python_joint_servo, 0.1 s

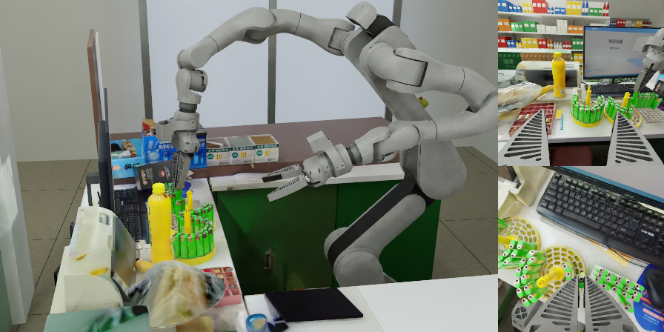R joints 58 -3 -136 -57 147 -55 -12, 595 -14 127, 15 10 -98, 49 -87 -1, 9. L joints 128 -3 -8 -164 -5 17 -6, 340 249 210, 93 -2 -36, -2 -100 1, 118. Camera 567 1780 839, -10 -93 -34, -99 11 0
right.servo_j([1.017, -0.045, -2.366, -1.001, 2.562, -0.962, -0.215])
right.gripper.move(0.009)
left.servo_j([2.237, -0.061, -0.135, -2.862, -0.092, 0.300, -0.112])
left.gripper.move(0.118)

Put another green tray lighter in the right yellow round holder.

right.servo_j([1.006, -0.044, -2.369, -0.999, 2.561, -0.954, -0.215])
right.gripper.move(0.000)
